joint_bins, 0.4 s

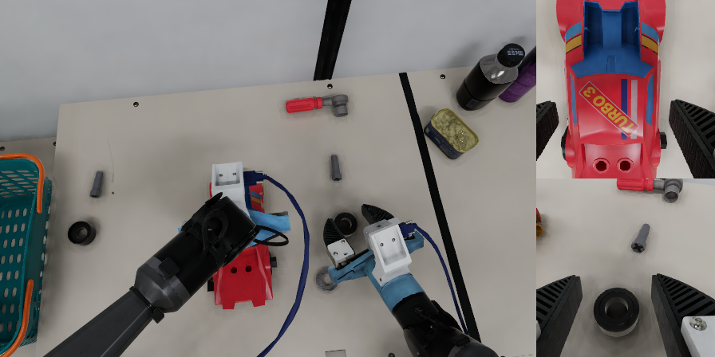R joints 14 83 -8 -1 -43 0, 309 -204 53, 84 23 -49, 26 -96 0, 60. L joints -51 111 -91 10 66 -51, 308 -3 81, 21 -1 -98, -2 -100 0, 95. Camera 169 -44 723, 33 -3 -94, -11 -99 -1

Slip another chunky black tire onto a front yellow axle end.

128 128 128 128 128 128 161 126 126 128 132 130 125 255
